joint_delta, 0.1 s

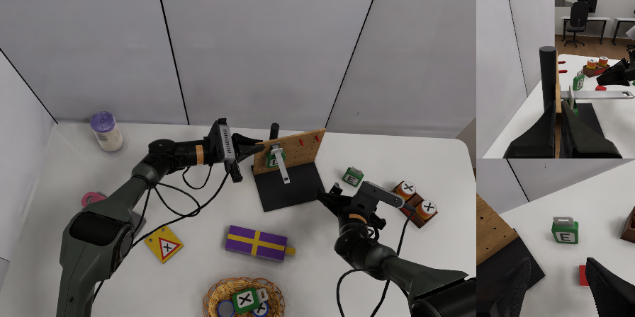R joints 21 112 -47 59 -32 -18, 438 -235 86, 77 -15 -62, -33 -92 -19, 61. L joints -15 143 -106 83 -59 -59, 520 -13 161, 28 -94 -20, -96 -28 0, 5. Camera 76 8 942, 46 3 -89, 5 -100 -1

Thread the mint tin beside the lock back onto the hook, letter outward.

R509568450512389414501 L500500500500500500495
